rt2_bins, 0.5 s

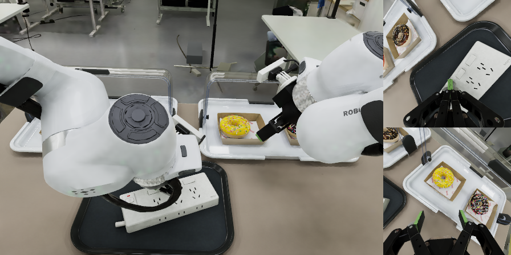R 481 -210 115, 50 19 -85, 60 -78 18, 88. L 346 75 45, 46 2 -89, -47 -84 -26, 0. Camera -70 11 538, 79 -2 -61, 0 -100 4

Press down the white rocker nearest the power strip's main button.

0 128 128 128 128 128 128 0 129 127 127 128 127 128 255
